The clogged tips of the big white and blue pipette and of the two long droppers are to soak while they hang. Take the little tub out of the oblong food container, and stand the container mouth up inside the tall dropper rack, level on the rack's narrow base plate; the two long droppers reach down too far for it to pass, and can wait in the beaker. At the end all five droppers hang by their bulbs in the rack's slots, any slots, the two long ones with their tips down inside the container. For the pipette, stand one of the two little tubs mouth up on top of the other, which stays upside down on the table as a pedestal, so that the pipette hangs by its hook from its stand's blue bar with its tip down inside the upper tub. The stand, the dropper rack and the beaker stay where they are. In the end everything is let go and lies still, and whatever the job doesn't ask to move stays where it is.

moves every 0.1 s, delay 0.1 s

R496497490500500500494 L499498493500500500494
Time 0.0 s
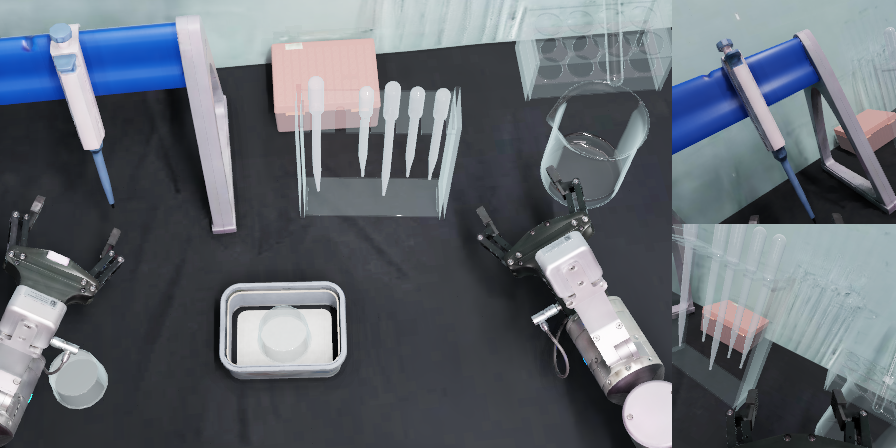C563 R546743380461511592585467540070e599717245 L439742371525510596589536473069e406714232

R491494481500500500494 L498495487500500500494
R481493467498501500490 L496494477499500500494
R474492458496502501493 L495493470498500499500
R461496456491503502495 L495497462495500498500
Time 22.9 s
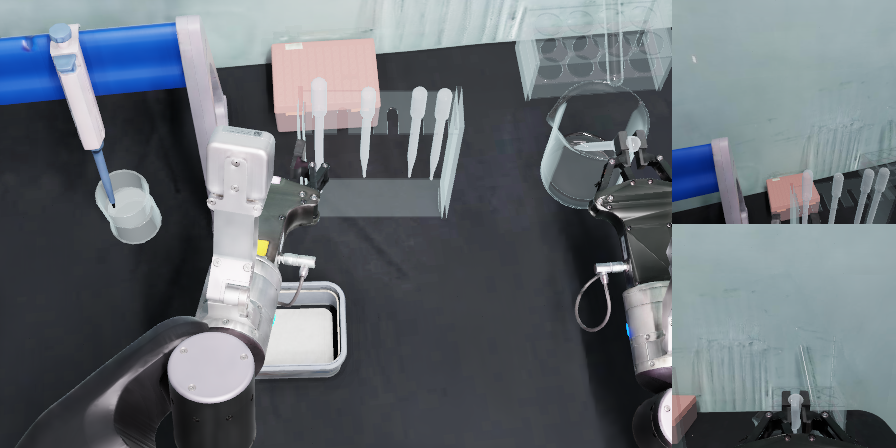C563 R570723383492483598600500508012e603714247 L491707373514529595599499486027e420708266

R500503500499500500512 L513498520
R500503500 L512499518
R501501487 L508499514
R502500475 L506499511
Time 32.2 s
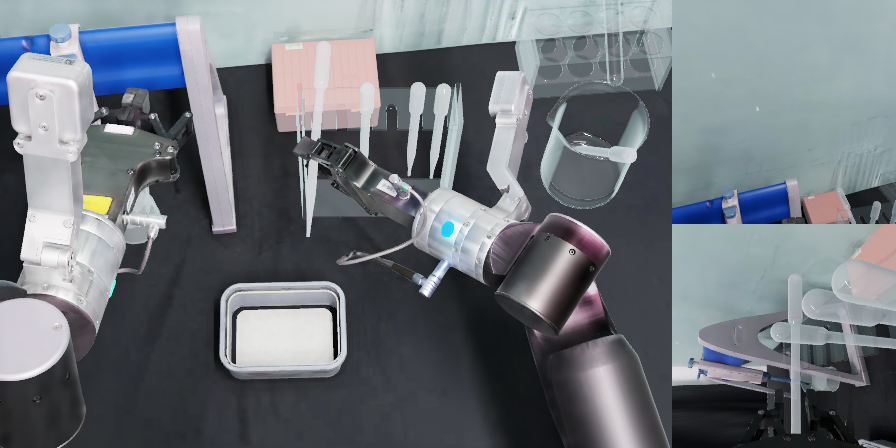C563 R495723379427532561537593497020e567721265 L465679365513529595599500486000e406702261

R500500500500500500495 Le496496500
R500500500500500500495
R500500500500500500495
R500501500500500500495
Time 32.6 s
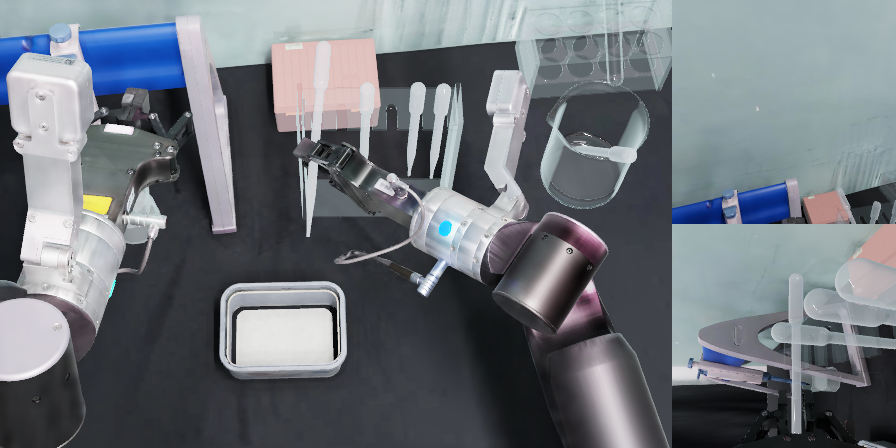C563 R495723379427531561537593497013e567721266 L465679365513529595599500486000e405701261

R500501500500500500495
hold
hold
hold
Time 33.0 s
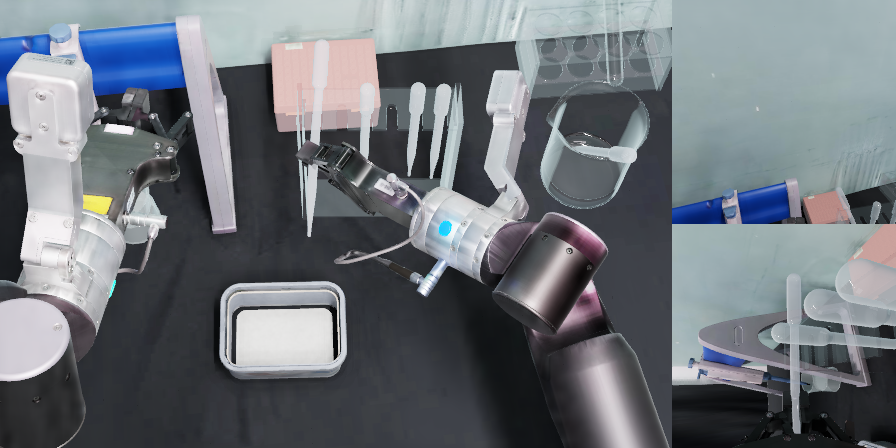C563 R495723379427531561537593497007e567721266 L465679365513529595599500486000e405701261

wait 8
R500490500
R500481500501500499500
R499477498507501498500
R497479495513501497500
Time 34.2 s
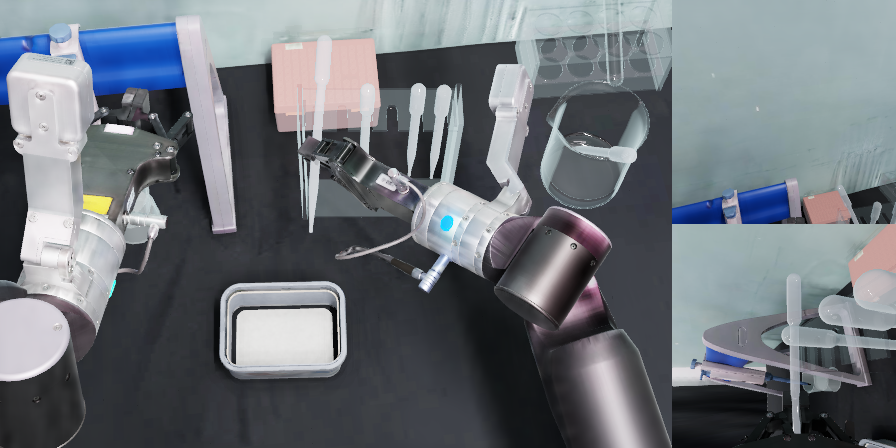C563 R495718379428530563539592500007e568721265 L465679365513529595599500486000e405701261

R495488490520501493500e518505485
R494492487525501490500e522505481
R493495484528500488500
R492495483529501488500
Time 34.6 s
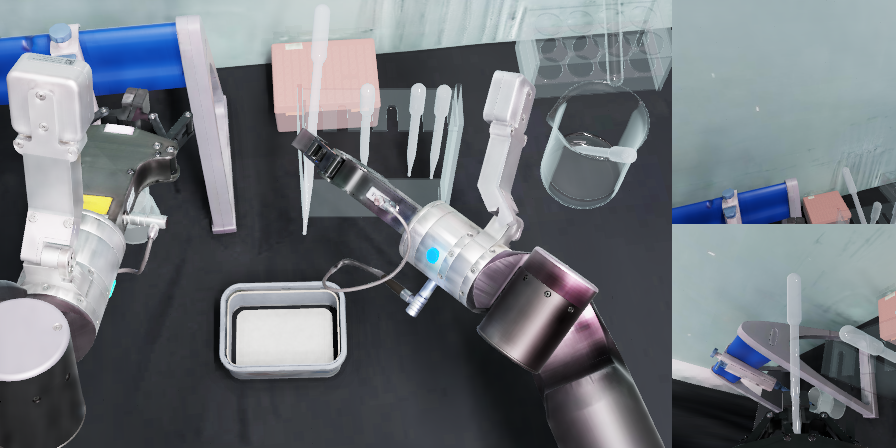C563 R494712376432514572549582530007e574722260 L465679365513529595599500486000e405701261

R492495483529501488500 L506497493498505497524
R491495482529501489500 L512493486496510495524
R492494484529501489500 L515488479496515493517
R492496484528501489500 L518487475495518492500e480486490
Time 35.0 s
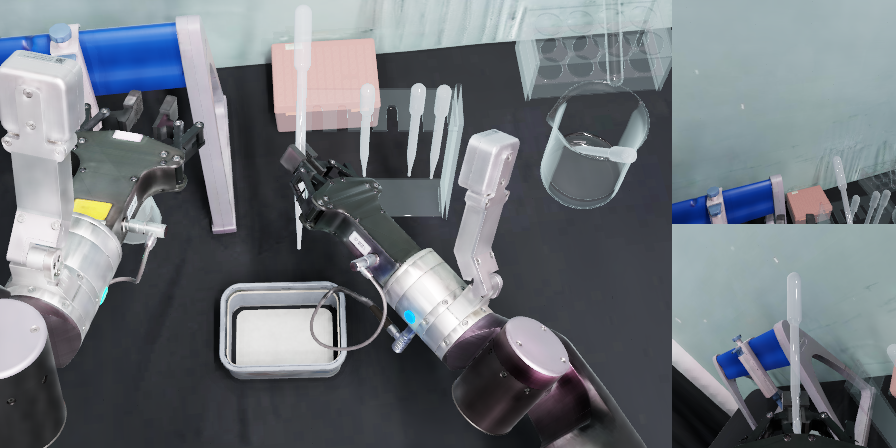C563 R492708370435490575561552559007e579723255 L470676360528531591596492473022e402700259

R494497485528501489500 L515489478495516493500e481485492
R494497486528501489500 L512489483496513494500
R494498489524502490500 L513494492497509496500
R495497491520502492500 L512498501498506497500
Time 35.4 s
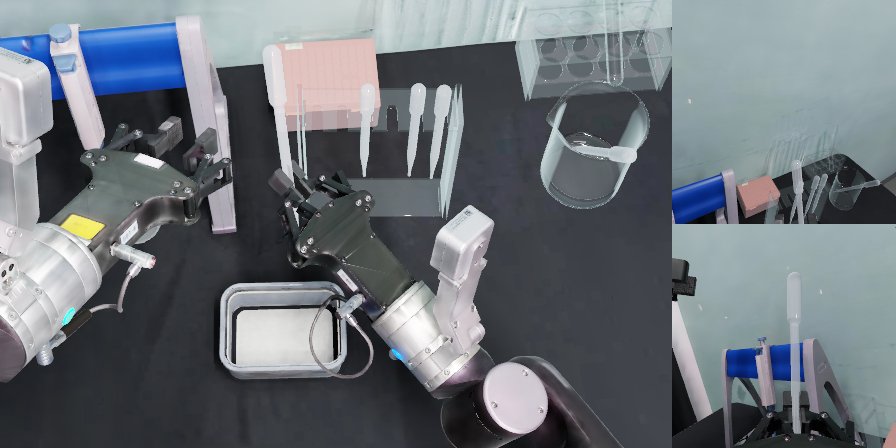C563 R490706364434470569568516572007e580723254 L477672353548533581588482455022e397696257

R496496494515501494500 L512503507499504498500e500494507
R497497496510500496500 L509505510e500493507
R498497499505500498500 L503504507
L501501502
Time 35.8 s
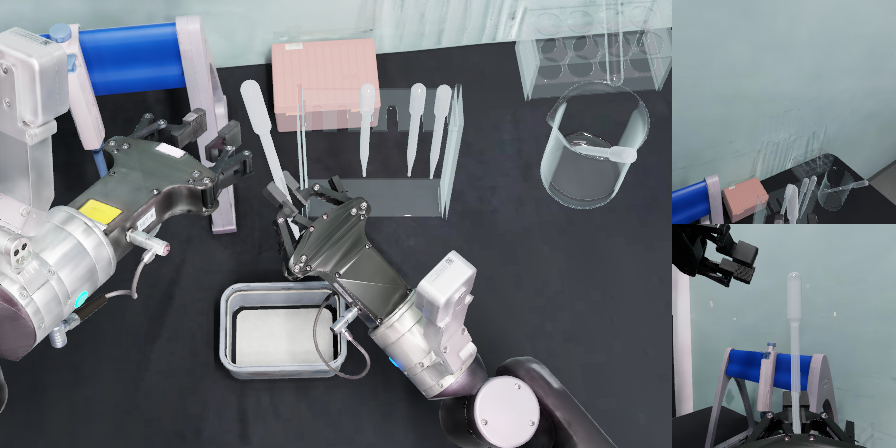C563 R489705362432463564569500573007e580723256 L480674355552533579586480453022e398694259

hold
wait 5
L505503510
L511505518499500499500
L514507520
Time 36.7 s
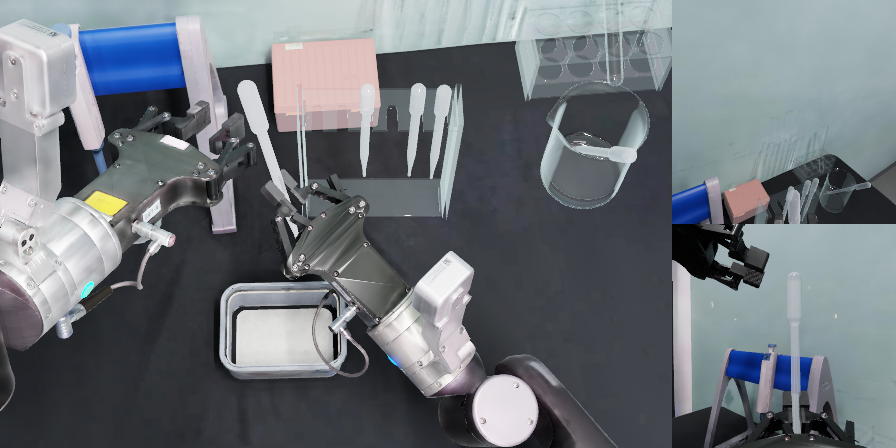C563 R489705362432463564569500573007e580723256 L482675359552533579586479453022e400695262

L513506519
L511506515
L509505511
L505503505500500500495
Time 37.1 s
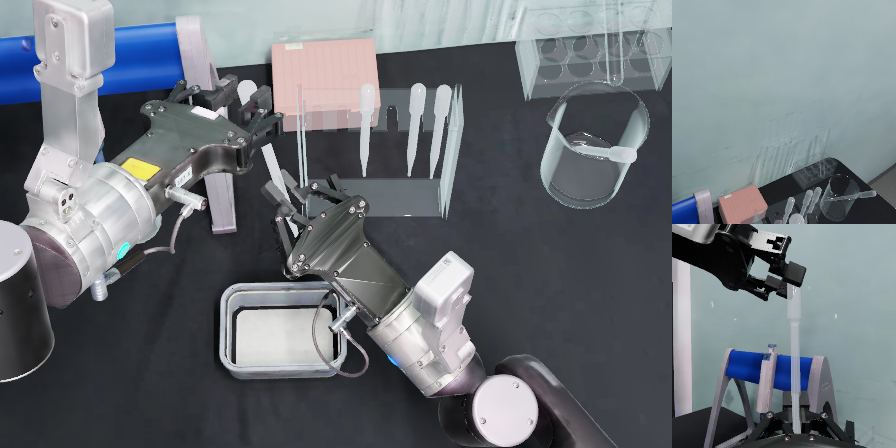C563 R489705362432463564569500573007e580723256 L486677365552533579585479453022e404695266

L501501502500500500495
L500500500500500500495
L500500500500500500495
L500500500500500500495
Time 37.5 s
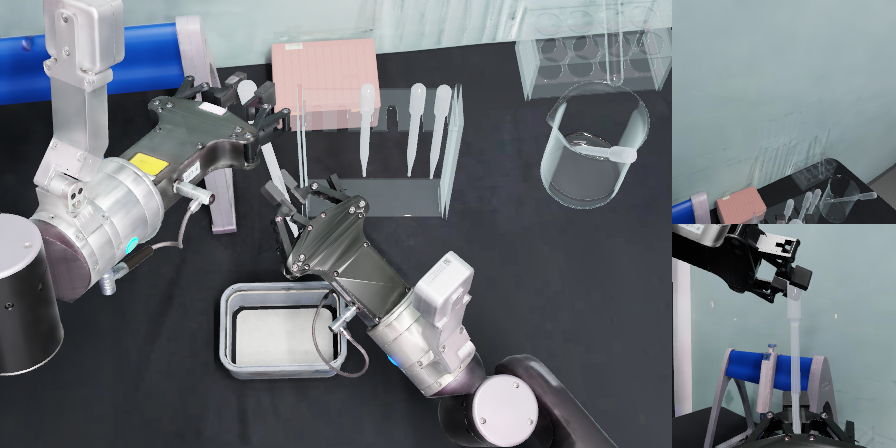C563 R489705362432463564569500573007e580723256 L487677365552533579585479453017e404695267

L500500500500500500495
L500500500500500500495
L500500500500500500495
L500500500500500500495
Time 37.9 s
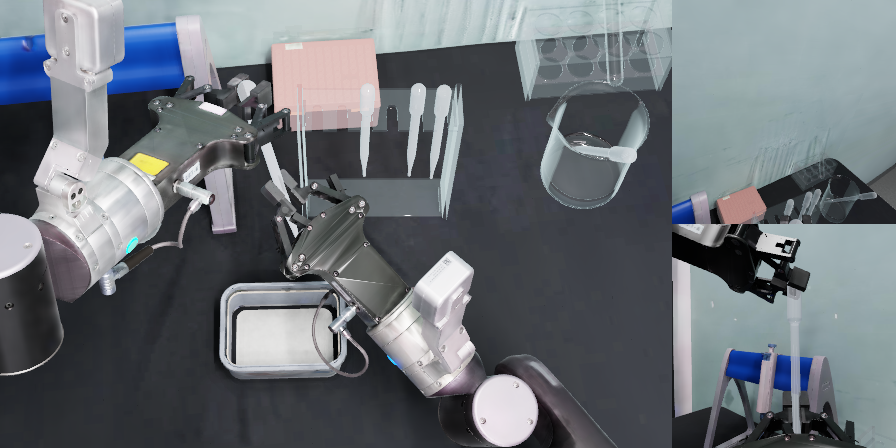C563 R489705362432463564569500573007e580723256 L487677365552533579585479453010e404695267

L500500500500500500495
L500500500500500500495
L500500500500500500495
L500500500500500500495
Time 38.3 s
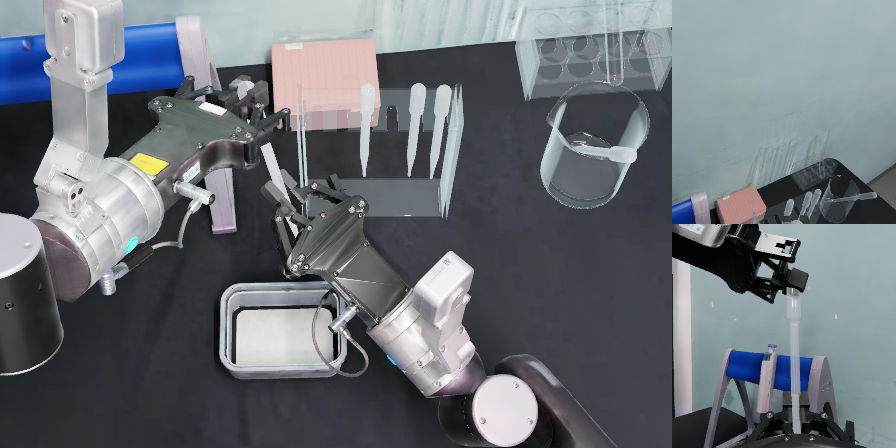C563 R489705362432463564569500573007e580723256 L487677365552533579585479453008e404695267

L500500500500500500495
L500500500500500500508
hold
hold
hold
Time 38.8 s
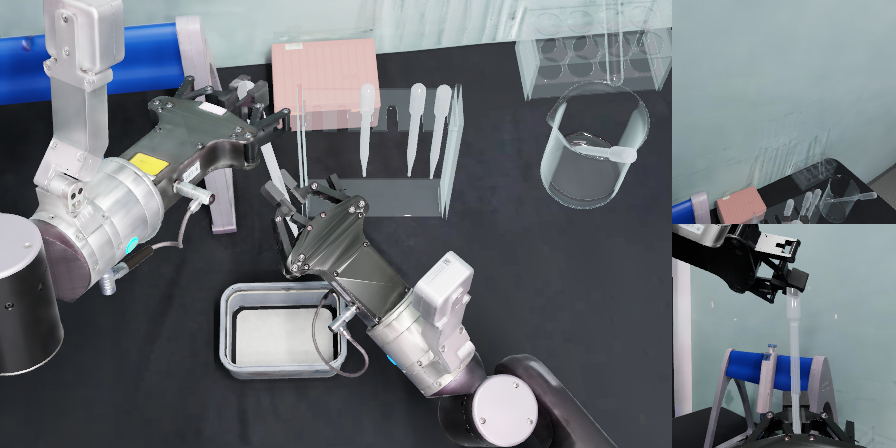C563 R489705362432463564569500573007e580723256 L487677365552533579585479453008e404695267

R500501500500500500518
R500501500500500500518
R500500499500500500513
hold
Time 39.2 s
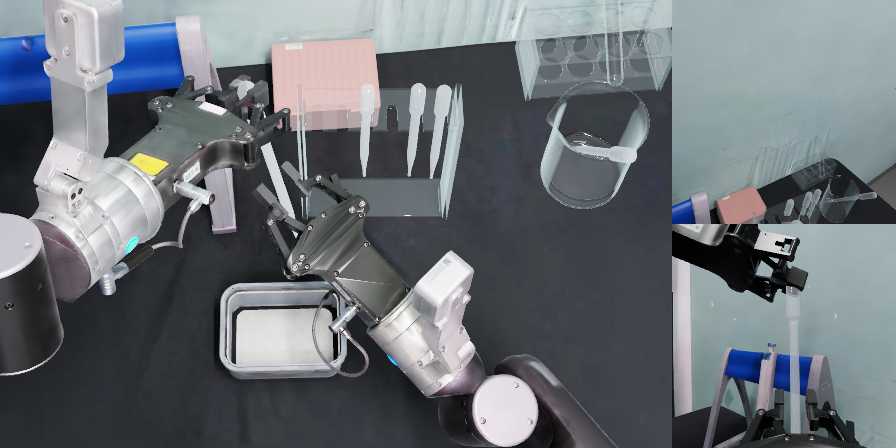C563 R489705362433463564569500573023e580723256 L487677365552533579585479453008e404695267

hold
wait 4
R507504493
R515509486
R521516480496503499500
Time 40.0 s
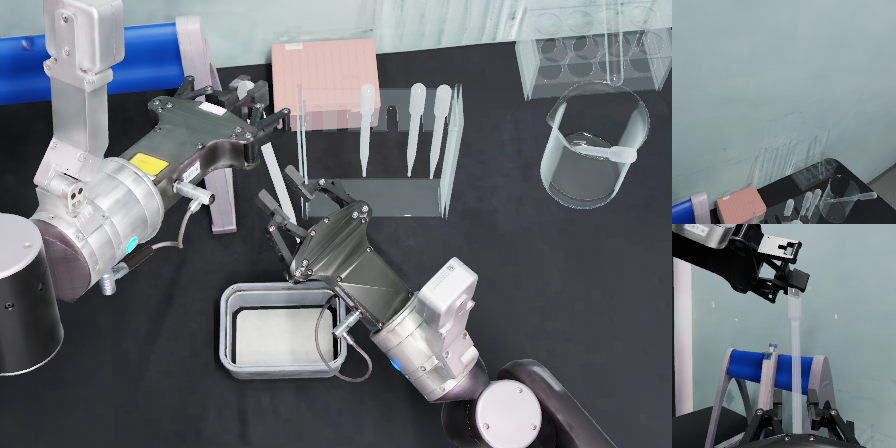C563 R491706359432463564569499573023e583723252 L487677365552533579585479453008e404695267

R523520478492506497500
R518522479485510494500 L490501500502495502500
R514523483479513492500 L479502500503490505500
R511523481474517490500 L469503499505486508500
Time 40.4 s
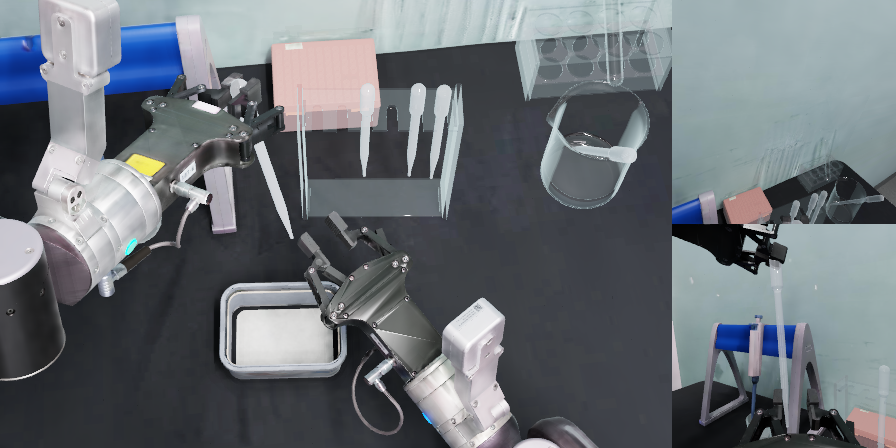C563 R499716353440483579579507561023e588723242 L483677366545533583589482459008e404696266

R513527481469521488500 L463502499506483509500
R512526479468521488500 L466503497505484508500
R510523480469521489500 L471504497505486507500
R508519484472519491500 L479504497503490505500
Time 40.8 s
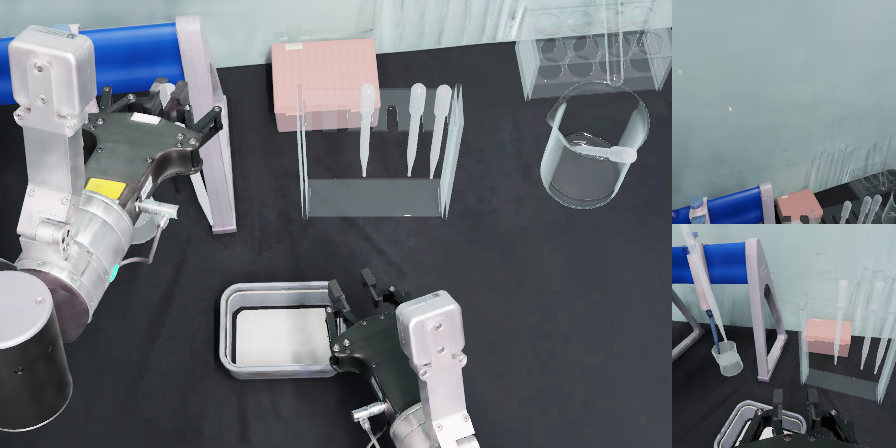C563 R507730346471534589596507528023e581726234 L468677366520529593598496480008e402697262

R504516487476517493500 L485504497502493504500
R500520493480514494500 L493502498501497502500
R494527497483512496500 L498502499
R490529502489508498500e475499513
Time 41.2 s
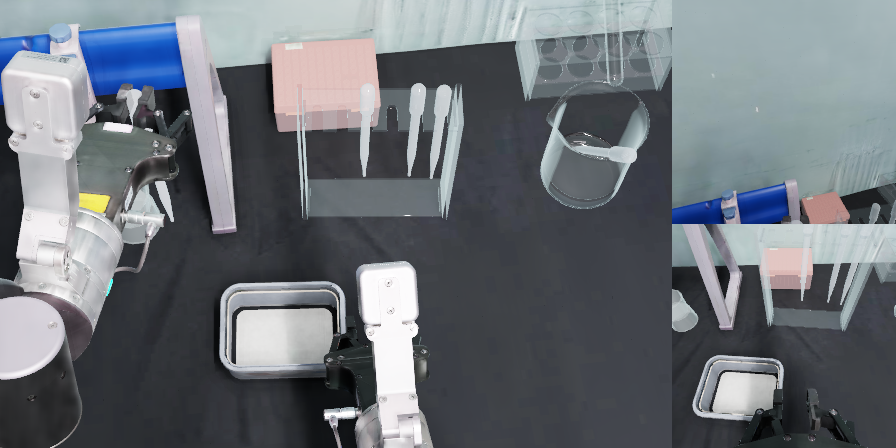C563 R509739342495561579600501506023e560730234 L465678365514529595599499486008e402698261

R485528505494504499500e494498517
R490521507
R491516506
R495508503
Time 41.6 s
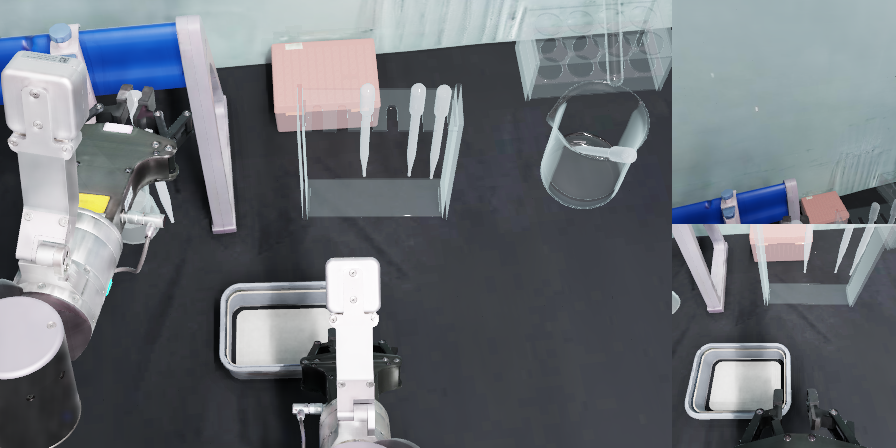C563 R504748344498565576600500502023e555729238 L465678365514529595599499486008e402698261

R498503501
hold
hold
R499508506
R499516510
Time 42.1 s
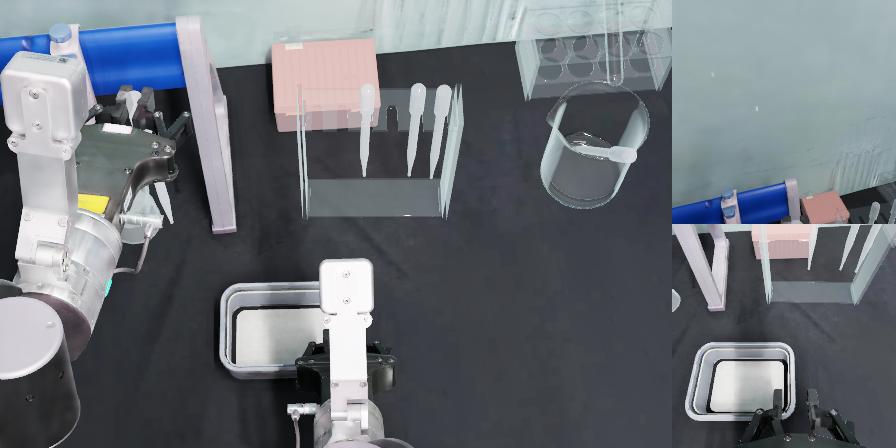C563 R503750345498565576600501502023e556729239 L465678365514529595599499486008e401698261

R501521512
R501521512e513498514
R501517509e514498515
R502513508
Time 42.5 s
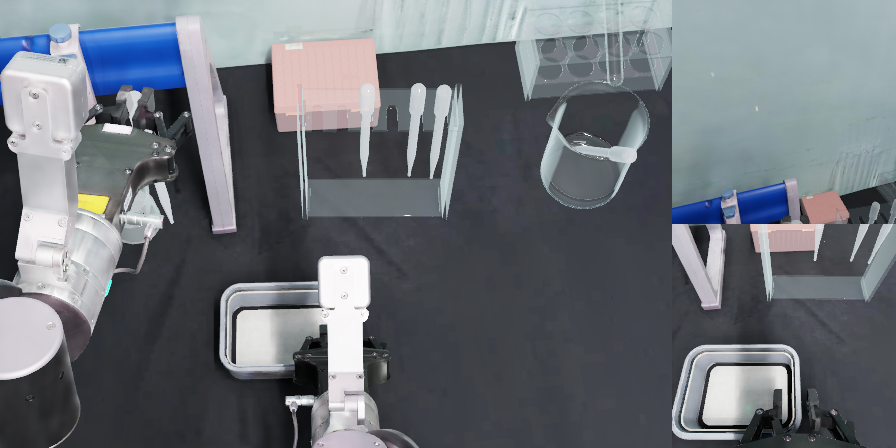C563 R503758349498566575600500502023e558729243 L465678365514529595599499486008e401698261

R501506504500499500477
R500502502500499500477
R500500501500500500486
hold
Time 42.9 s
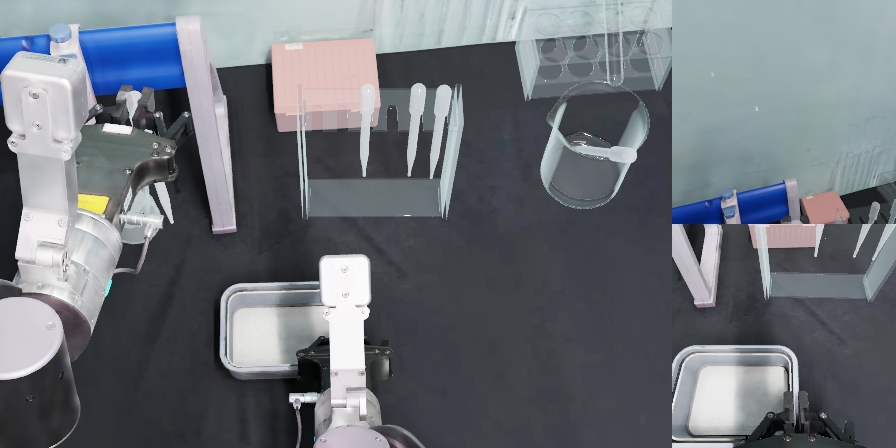C563 R504759350498566576600500503005e560729245 L465678365514529595599499486008e401698261

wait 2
R502490502
R504482503
R512482510
R520489516
